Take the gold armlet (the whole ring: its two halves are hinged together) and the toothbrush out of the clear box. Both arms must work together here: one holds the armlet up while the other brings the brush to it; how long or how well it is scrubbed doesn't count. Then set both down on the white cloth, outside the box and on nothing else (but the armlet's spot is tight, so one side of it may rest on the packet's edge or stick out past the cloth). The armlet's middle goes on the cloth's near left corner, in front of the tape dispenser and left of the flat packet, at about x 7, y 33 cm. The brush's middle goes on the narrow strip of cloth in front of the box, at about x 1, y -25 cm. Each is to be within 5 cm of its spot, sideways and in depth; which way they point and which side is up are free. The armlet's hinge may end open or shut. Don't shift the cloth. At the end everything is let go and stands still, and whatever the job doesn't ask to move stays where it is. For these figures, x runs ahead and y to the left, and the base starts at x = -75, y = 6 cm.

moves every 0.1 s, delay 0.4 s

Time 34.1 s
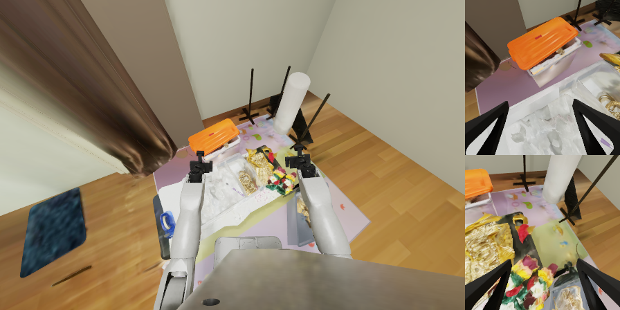C557 R589683366511561578598482500089e580654215 L442687361493564577599511500090e452654211 E500555

B520501489
B520501489
B521501489
B521501489
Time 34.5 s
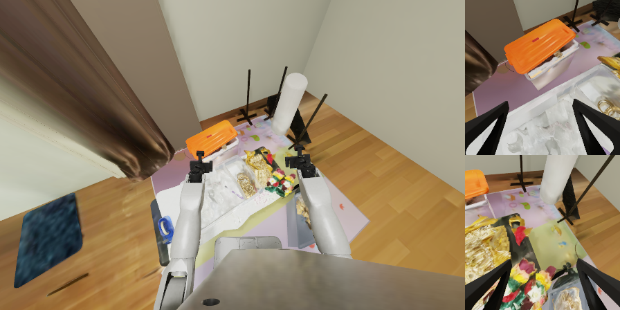C557 R589683366511561578598482500089e580654215 L442687361493564577599511500090e452654211 E500555

B521502489
B516501493
B511501496
B506500498
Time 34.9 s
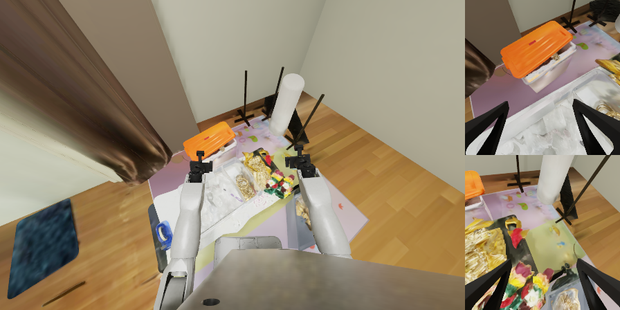C557 R589683366511561578598482500089e580654215 L442687361493564577599511500090e452654211 E500555

hold
hold
hold
R500500500500500500460 L510505498498504501460
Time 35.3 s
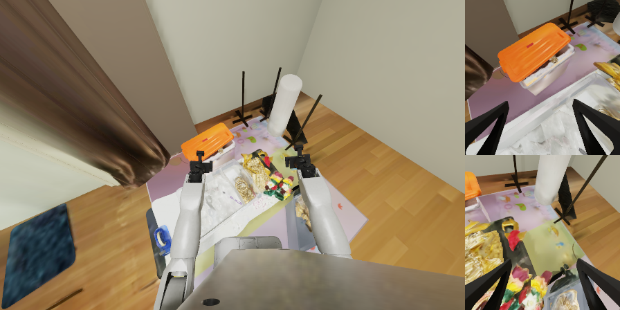C557 R589683366511561578598482500089e580654215 L442687361493564577599511500090e452654211 E500555

R500500500500500500460 L521510497495508501460
R500500500500500500460 L536518494491513502460
R500499500500500500481 L541523492489516504477
L548525493488520505493
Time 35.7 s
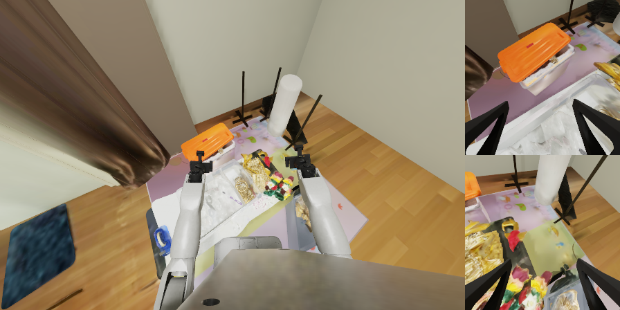C557 R589683366511561578598482500082e580654215 L442687361493564577599511500083e452654211 E500555

L549526493488521505500
L548526494488521505500
L548525495488521506500
L549526495487521506500
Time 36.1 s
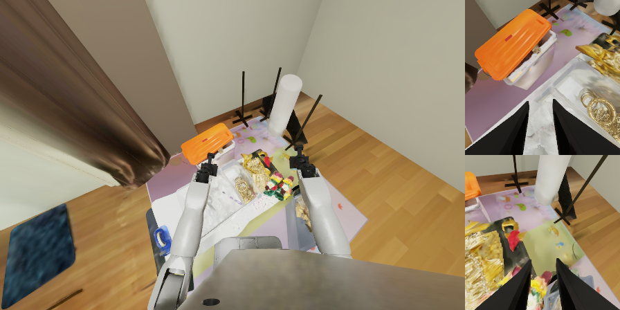C557 R589683366511561578598482500034e580654215 L459695358507573568597511478032e447653213 E500555

L549524497488520505500
L542528500487518506500
L535533501487516508500
L518539504488509511500
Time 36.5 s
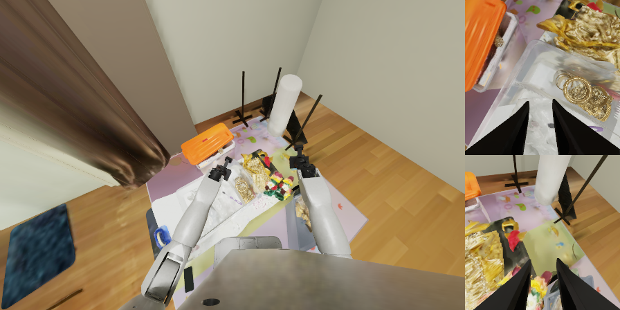C557 R589683366511561578598482500034e580654215 L482708353521585549585509447032e439652223 E500555

L506542506489503513500
L504532505492500510500e553504511
L509529497492499506500e546503506
L513519493495500502500
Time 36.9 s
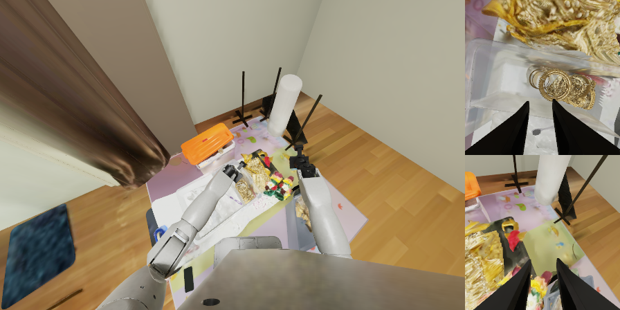C557 R589683366511561578598482500034e580654215 L498721349522594526568504427032e440649239 E500555

L509506495
L501498501
L496498503
L498498503
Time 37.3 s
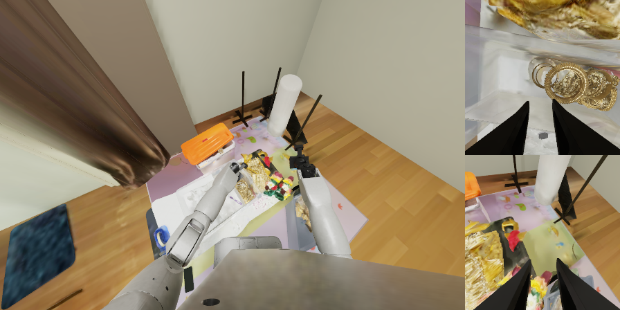C557 R589683366511561578598482500034e580654215 L498733351510598516567506426032e453649246 E500555

L499499502
L500499502
hold
hold
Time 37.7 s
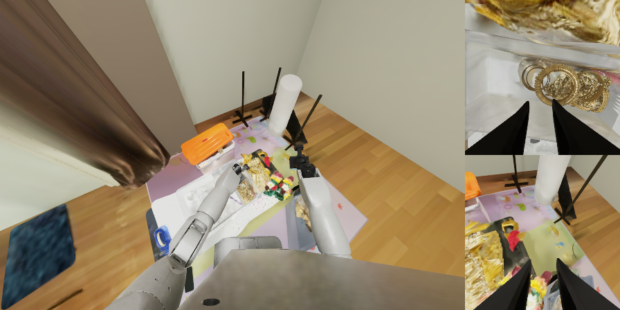C557 R589683366511561578598482500034e580654215 L500734350510598515567504426032e455649246 E500555

hold
hold
L497510501498499499500
L495521502497498498500
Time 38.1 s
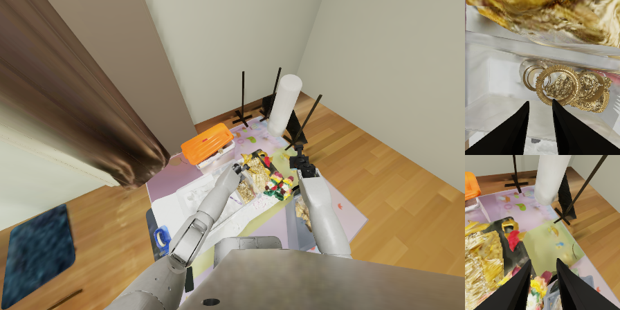C557 R589683366511561578598482500034e580654215 L500734350510598515567504426032e455649246 E500555

L493529503497497498500
L496531502497498498500
L504528499
L505524500e520496509
L504517499e517497506
L505512500
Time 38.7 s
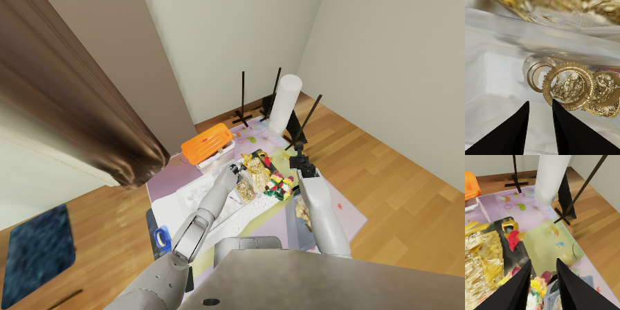C557 R589683366511561578598482500034e580654215 L496742352511599513569502428032e458648249 E500555

L504511499
L502510500
L502505500
L501501500
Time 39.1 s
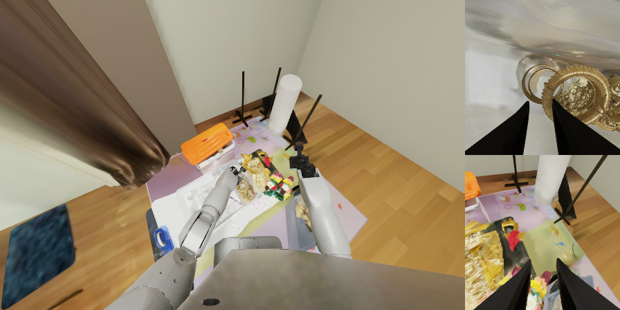C557 R589683366511561578598482500034e580654215 L497751352513599512569500428032e464646253 E500555

L502500499
hold
hold
hold
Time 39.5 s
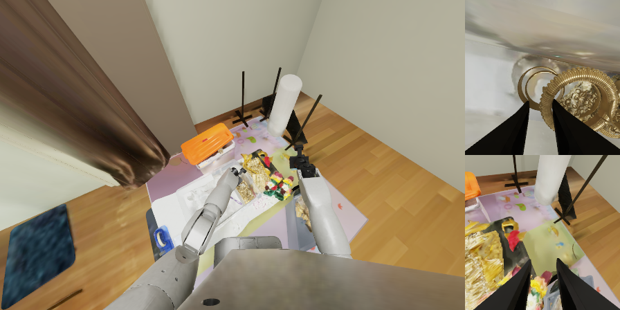C557 R589683366511561578598482500034e580654215 L496754352512599511569500428032e466645255 E500555

L501500499500500500468
L501500500500500500468
L500500500500500500482
L500500500500500500488
L500500500500500500488
L500500500500500500488
